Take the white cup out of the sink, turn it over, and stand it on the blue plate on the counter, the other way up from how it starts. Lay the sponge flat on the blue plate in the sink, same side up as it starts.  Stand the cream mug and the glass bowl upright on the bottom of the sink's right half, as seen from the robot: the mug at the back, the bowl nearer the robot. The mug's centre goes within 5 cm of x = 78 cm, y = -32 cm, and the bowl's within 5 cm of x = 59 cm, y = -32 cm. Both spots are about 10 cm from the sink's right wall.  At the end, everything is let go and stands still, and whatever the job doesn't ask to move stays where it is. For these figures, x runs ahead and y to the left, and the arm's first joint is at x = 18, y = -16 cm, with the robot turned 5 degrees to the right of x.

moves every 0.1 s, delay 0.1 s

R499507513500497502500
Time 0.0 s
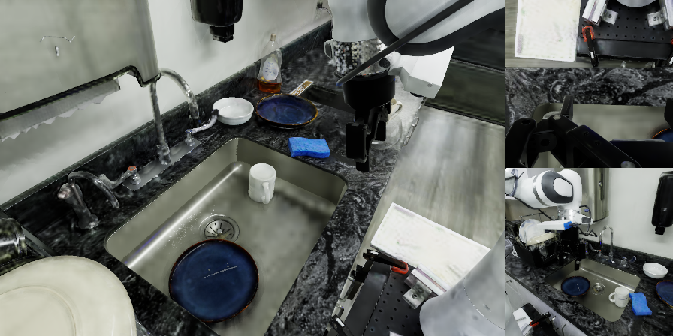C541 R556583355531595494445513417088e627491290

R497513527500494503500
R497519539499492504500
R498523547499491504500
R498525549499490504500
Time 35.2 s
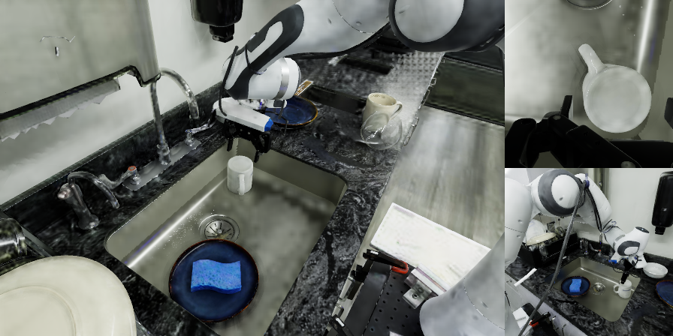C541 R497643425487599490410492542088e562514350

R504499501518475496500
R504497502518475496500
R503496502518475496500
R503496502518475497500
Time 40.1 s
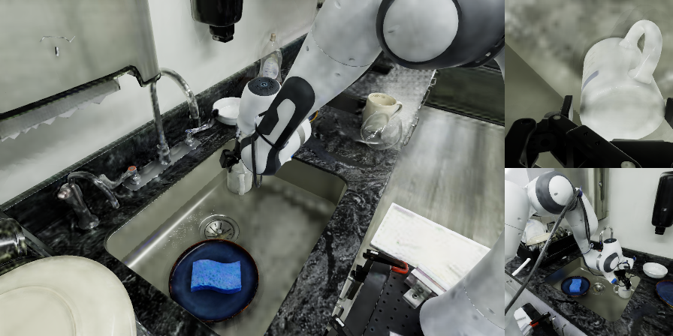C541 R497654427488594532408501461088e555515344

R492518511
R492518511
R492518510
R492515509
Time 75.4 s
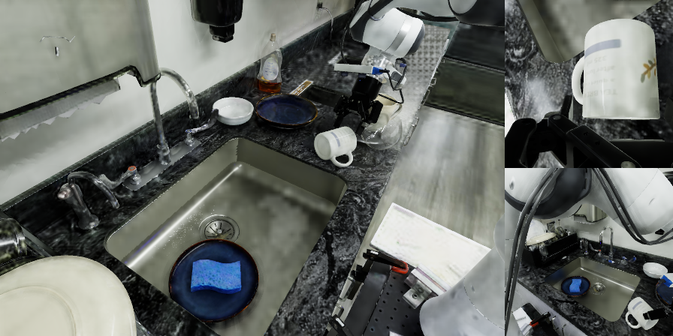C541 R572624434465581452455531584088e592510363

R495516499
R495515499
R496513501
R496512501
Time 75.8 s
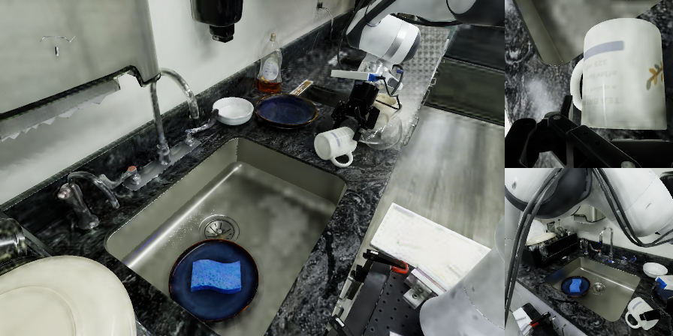C541 R571627432466581452456531584088e591510363

R497512501
R496512501
R496513500
R496513500
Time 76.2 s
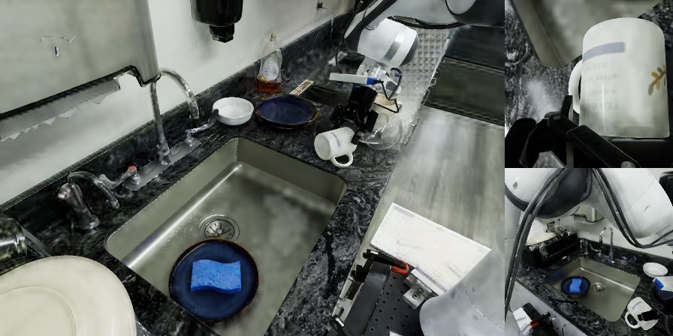C541 R570629431466581452456531584088e591510363

R497511502
R499509502
R500508503
R500507503
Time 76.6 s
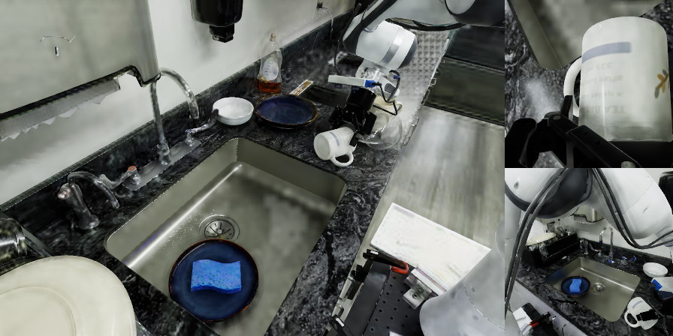C541 R569630430466581452456531584088e590510363

R500507503
R500507503
R500507503
R500505503
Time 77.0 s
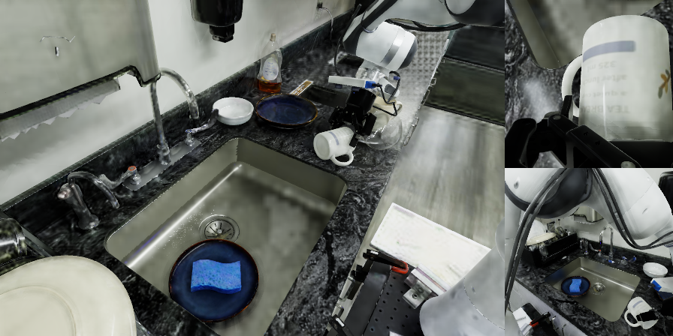C541 R569631430465581453456530584088e590510363

R500504503
R500502503
R500500503
R500499503
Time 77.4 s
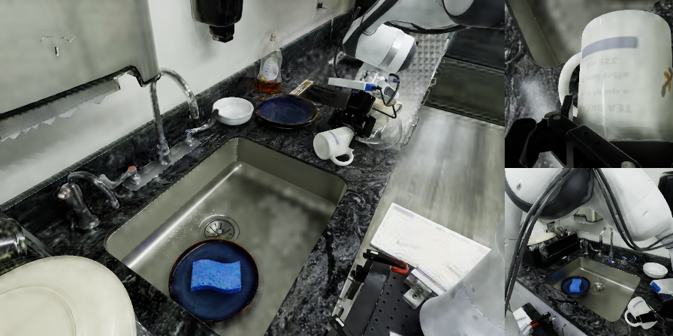C541 R569632430465581453455530584088e590511364

R500499503
R500499503
R500499503
R501499502
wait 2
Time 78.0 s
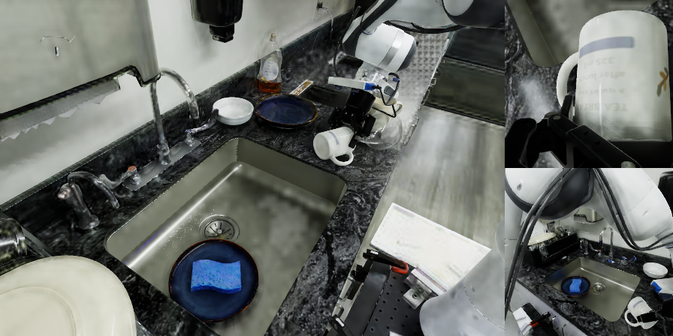C541 R569632431465581454455529585088e590511364

hold
hold
hold
R500499499500500500460
R500499499500500500460
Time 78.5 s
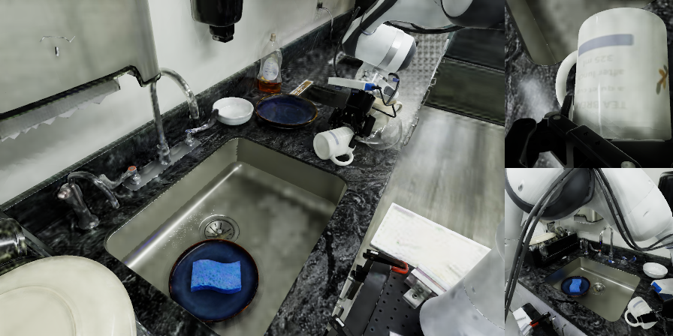C541 R569632431465581454455529585086e590511364

R500499499500500500460
R500499499500500500460
R499499499500500500460
R500499499500500500460
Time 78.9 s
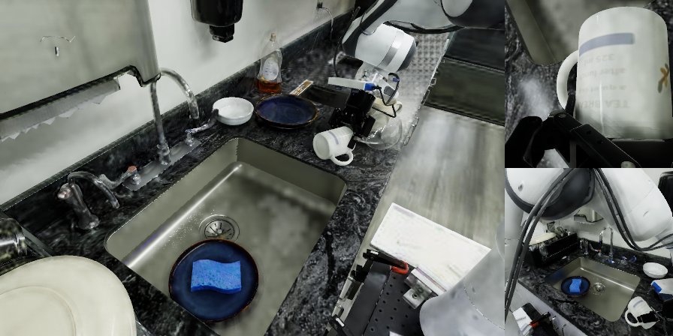C541 R569632431465581454455529585081e590511364

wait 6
R498485500
R497472502
R494459507
R492450511
R494459509
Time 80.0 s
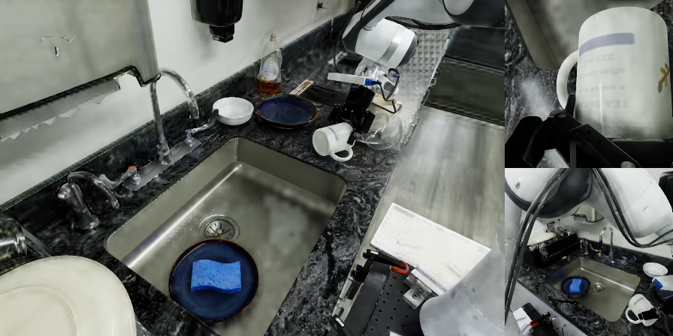C541 R568628433465581454455528585081e590510363

R498473505
R502486500
R504493498
R504495497
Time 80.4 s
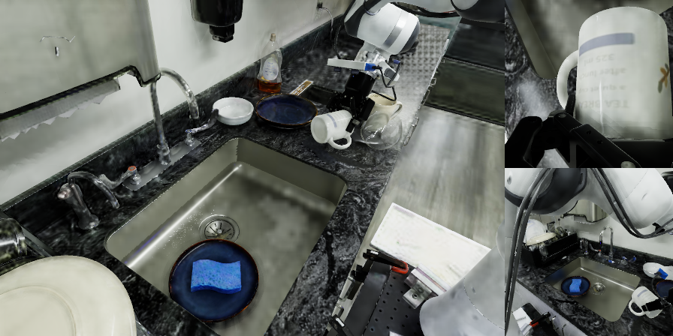C541 R566621435463581455455527585081e590508361

R504495498
R503494499
R502494500
R501495500
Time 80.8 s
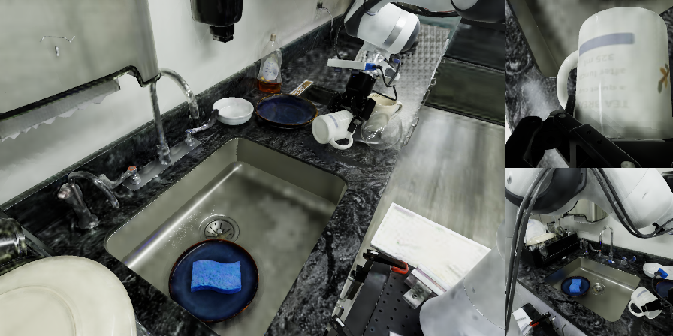C541 R567620434465581453455529585081e590508361

R501497500
hold
hold
hold
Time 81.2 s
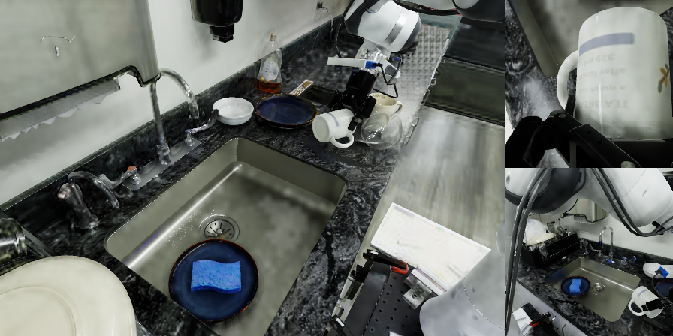C541 R567619435465582454455529585081e590508361

hold
R500490501506496497490
R500480502512492493490
R496473505518489490490
R491471507522488489490
R487475508523488488490
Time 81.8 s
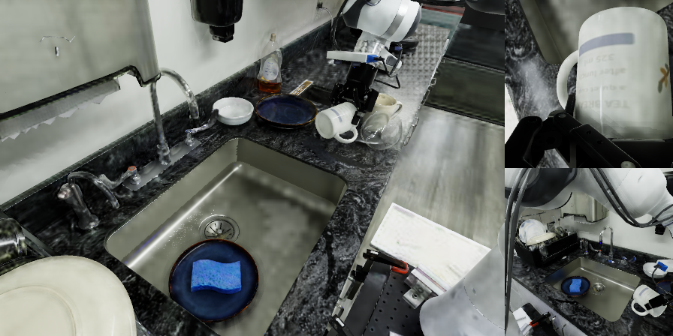C541 R568614437475588459451525583081e590504356

R487481510523488488490
R487489514522488488490
R486494518522488489490
R484499524522487489490
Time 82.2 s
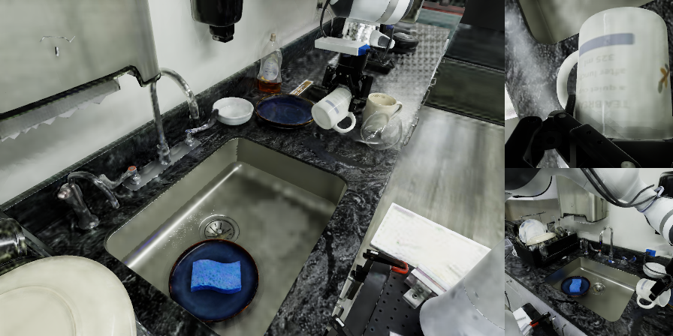C541 R565606441492597477443514581081e589498347

R482502527522487489490
R480503530522486489490
R478504532522486489490
R478503533523486488490
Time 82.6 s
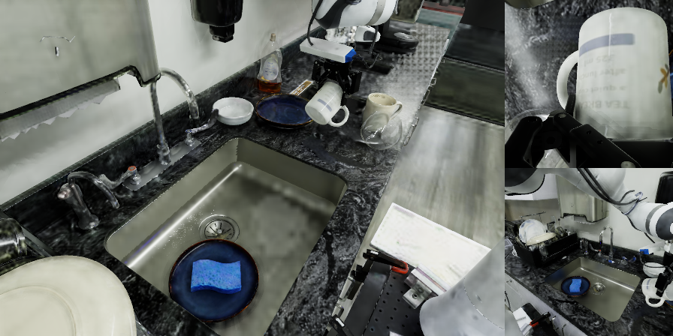C541 R560605450507600498434506575081e587497344

R477504534523486488490
R477505535522486488490
R476507536522485489490
R475508537522485489490
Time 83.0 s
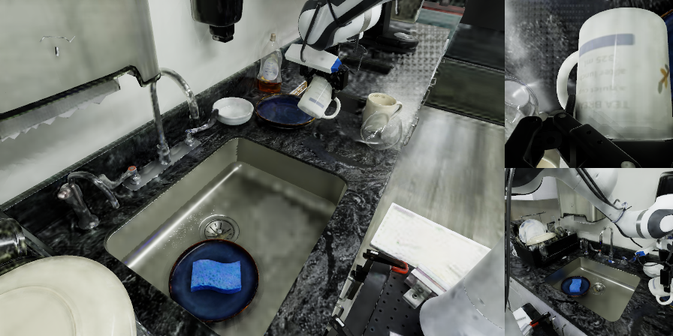C541 R555604459519596522425500566081e583497342

R475509538521485488490
R474510537521485488490
R472511537521484488490
R471512538521484488490
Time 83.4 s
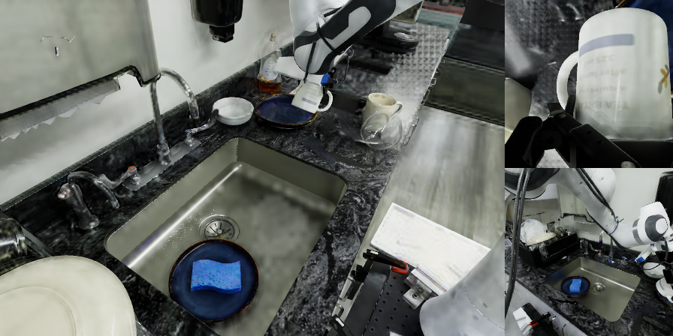C541 R550605469527586544417497556081e577500344

R470512539521484487490
R469513540522483487490
R467513541522483487490
R472511531516486490490
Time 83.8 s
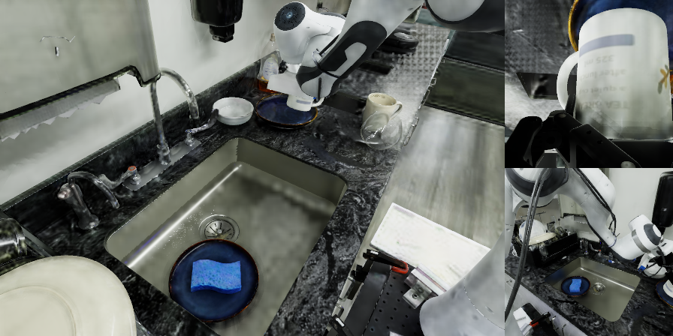C541 R546607479530571564411498545081e568506345

R472514528513488491490
R473514525512488492490
R474513525512488492490
R477512520509489493490
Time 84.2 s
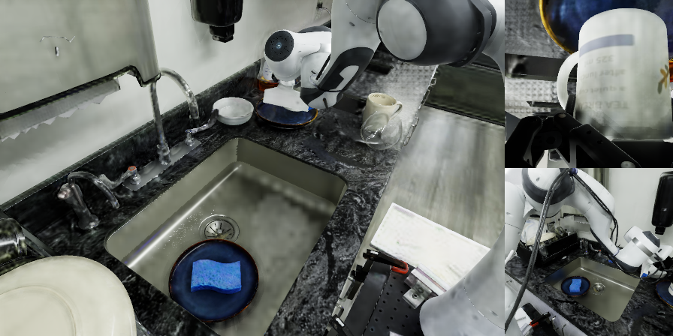C541 R542611485530559575407500537081e558513346

R480514514506491495490
R482514509503493497490
R484513507502494498490
R484512505501494498490
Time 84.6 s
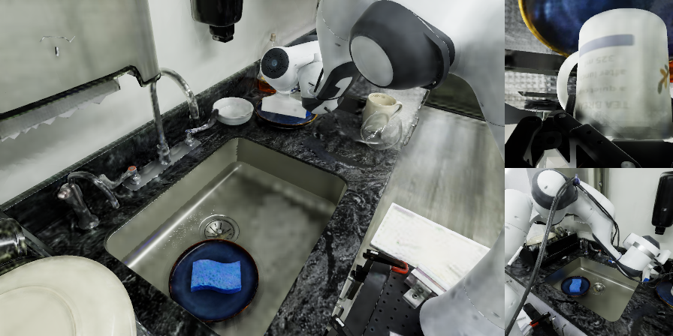C541 R541614488530553579406501535081e553520347

R485512504501494498490
R485512503501494498490
R486512503501494498490
R486509503500494498490
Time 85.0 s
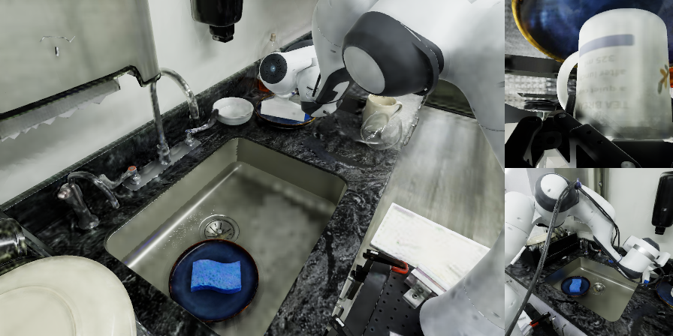C541 R540617489530553579406501535081e551522347

R486506503500494498490e495508502
R486504502500494499490
R486504502500494499490
R487504502500494499490
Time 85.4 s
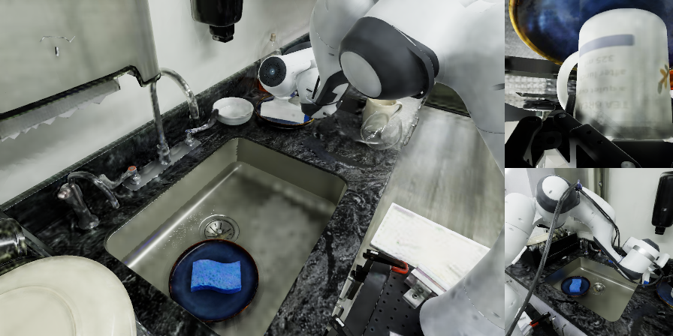C541 R540618489530552580406502534081e550523348

R487504502499494499490
R489504502499495499490
R493503502500497499490
R497502501
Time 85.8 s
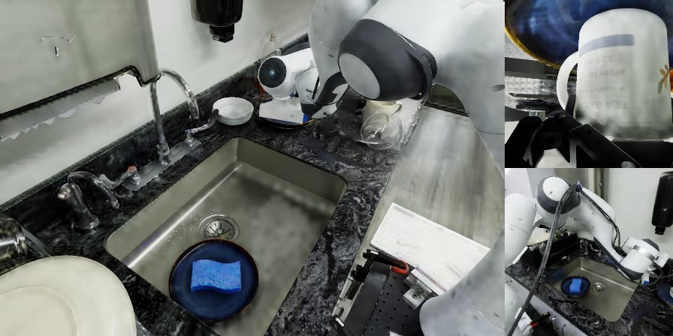C541 R537618489527552581405502531081e550523348

hold
hold
hold
hold
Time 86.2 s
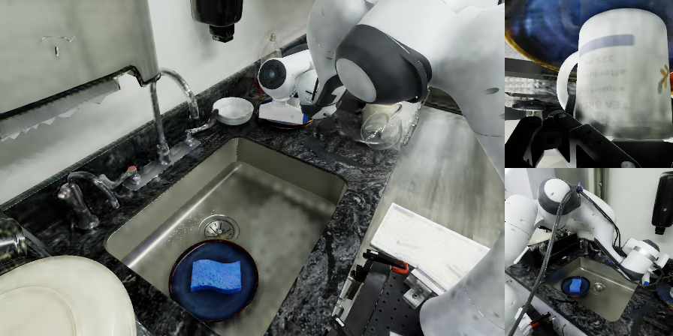C541 R537619490527552581405502530081e549525348

hold
hold
hold
hold
